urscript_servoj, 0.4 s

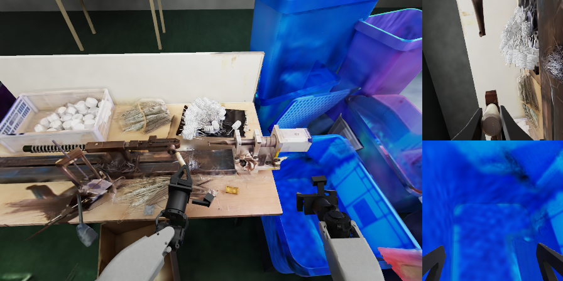R joints 17 -11 -4 105 -1 -37 1, 510 -323 -15, 77 -10 -62, 1 -99 16, 89. L joints -7 38 -35 -114 -72 35 0, 518 141 146, 99 -13 -2, 0 16 -99, 17. Torso joints -369. Base. Camera 158 60 730, 64 0 -77, 0 -100 0
servoj([0.3035, -0.1845, -0.0644, 1.8344, -0.0176, -0.6500, 0.0190]) # right
rq_move(2) # right
servoj([-0.1269, 0.6668, -0.6102, -1.9947, -1.2524, 0.6086, 0.0069]) # left
rq_move(205) # left
set_torso([-0.369])
set_base([0.000, 0.000, 0.0000])

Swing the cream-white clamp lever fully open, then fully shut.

servoj([-0.0831, 0.7138, -0.6716, -1.9889, -1.5501, 0.6265, 0.2450]) # left
rq_move(220) # left
set_base([0.000, 0.000, -0.0007])
